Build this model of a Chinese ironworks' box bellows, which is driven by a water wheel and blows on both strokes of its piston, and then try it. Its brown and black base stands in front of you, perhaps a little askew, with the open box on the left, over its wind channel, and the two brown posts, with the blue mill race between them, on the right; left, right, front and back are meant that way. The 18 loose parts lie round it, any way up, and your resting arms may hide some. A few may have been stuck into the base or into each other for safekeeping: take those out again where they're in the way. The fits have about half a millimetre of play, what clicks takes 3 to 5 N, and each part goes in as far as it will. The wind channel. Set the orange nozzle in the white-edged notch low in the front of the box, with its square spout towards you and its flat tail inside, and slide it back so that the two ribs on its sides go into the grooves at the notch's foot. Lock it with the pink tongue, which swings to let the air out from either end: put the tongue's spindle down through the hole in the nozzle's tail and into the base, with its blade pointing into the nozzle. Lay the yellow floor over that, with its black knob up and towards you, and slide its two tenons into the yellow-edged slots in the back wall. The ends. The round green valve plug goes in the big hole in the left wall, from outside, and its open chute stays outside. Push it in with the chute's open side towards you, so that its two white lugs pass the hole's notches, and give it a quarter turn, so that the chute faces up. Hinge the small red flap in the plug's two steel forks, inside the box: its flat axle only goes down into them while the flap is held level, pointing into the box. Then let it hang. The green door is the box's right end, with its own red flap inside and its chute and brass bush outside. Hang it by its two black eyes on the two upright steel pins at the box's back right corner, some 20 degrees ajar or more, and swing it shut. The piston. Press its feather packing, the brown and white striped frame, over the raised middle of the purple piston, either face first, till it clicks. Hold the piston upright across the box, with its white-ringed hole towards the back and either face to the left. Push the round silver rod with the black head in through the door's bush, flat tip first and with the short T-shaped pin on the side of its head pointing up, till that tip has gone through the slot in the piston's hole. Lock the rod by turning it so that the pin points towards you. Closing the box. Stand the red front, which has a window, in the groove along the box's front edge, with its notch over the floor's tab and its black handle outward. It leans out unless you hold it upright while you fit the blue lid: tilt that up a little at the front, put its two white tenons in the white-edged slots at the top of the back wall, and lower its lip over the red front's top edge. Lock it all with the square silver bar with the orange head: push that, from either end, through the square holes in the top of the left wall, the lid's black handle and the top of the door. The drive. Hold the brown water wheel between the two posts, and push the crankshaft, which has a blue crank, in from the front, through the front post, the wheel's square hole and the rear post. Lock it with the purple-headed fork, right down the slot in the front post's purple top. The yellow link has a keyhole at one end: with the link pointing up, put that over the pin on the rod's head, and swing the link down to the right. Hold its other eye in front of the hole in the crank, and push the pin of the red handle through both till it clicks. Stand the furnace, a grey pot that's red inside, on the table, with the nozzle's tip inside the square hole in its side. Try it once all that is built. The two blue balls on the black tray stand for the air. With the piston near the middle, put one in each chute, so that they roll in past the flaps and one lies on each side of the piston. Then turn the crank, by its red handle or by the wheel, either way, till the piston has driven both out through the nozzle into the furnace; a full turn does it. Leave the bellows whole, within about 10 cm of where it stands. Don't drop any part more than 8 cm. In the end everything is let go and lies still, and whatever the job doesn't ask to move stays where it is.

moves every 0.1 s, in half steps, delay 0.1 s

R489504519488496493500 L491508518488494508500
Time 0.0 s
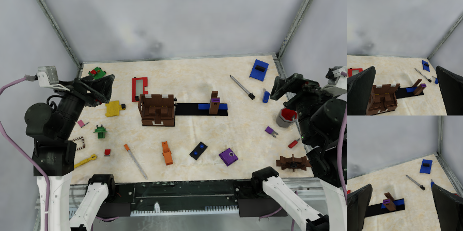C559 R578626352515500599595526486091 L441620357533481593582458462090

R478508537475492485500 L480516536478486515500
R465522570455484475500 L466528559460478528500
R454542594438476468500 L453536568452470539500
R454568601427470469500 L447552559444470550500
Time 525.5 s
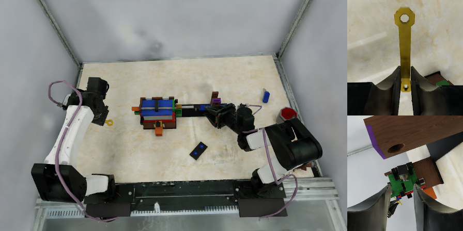C559 R526713383445529578499593464034 L418694368455580538537478590013

L612408601541544533490
L619408593543542528490
L631408581545540523490
L638408573545538518490
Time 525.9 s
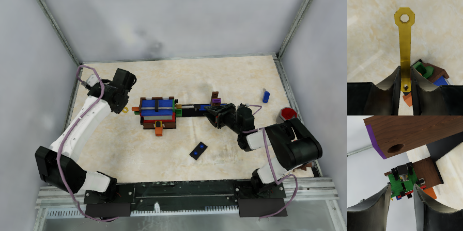C559 R526713383445529578499593464034 L438686380457568560563474573013

L646412558545536514490
L651414549545534509490
L654418534545532505490
L657418526544530503490
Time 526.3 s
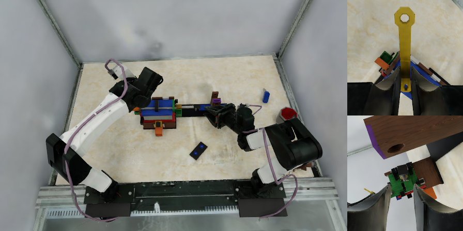C559 R526713383445529578499593464034 L461679385469555578580471553013

L662422512542528499490
L664424502540528496490
L664432489539528492490
L661438479538528490490
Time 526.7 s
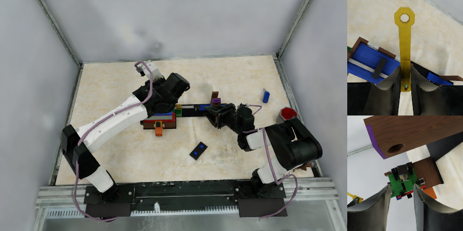C559 R526713383445529578499593464034 L486674384483543589589468532013

L658448472533528490490
L658458467531528490490
L639478474526526494490
L622494480521526498490
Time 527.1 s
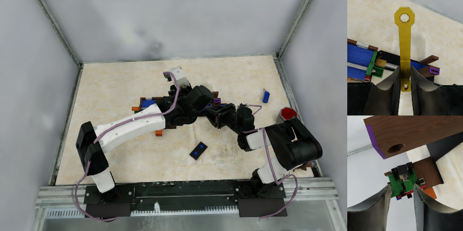C559 R526713383445529578499593464034 L509675378499534594594468513013

L586520498513522509490
L559546511507520519490
L524578526499516534490
L501602533492516544490
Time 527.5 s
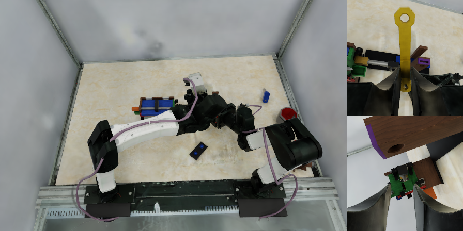C559 R526713383445529578499593464034 L518682378504532595598479503013

L492592537491514540490
L486574540493510530490
L501544535497510512490
L515530531500508500490
